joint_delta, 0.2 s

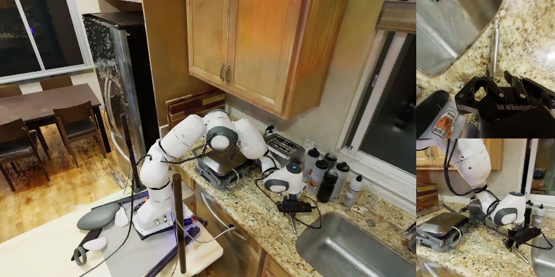R joints -38 42 2 -107 7 157 -91, 540 -391 24, 15 -4 -99, -74 66 -13, 45. Camera -319 -803 1060, 51 67 -55, 80 -60 0

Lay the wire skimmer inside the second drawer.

R503527499528495505496501
